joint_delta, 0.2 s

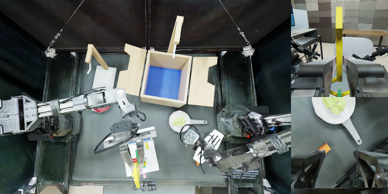R joints 29 -14 38 -15 75 70, -65 -249 134, 31 -3 -95, 78 -57 27, 50. L joints 12 8 -2 -89 88 95, -129 31 410, -97 -22 -2, -22 98 0, 9. Camera -1 1 881, 17 2 -98, 0 -100 -2

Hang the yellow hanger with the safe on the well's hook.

R514562496445575609500 L500495501496500503491
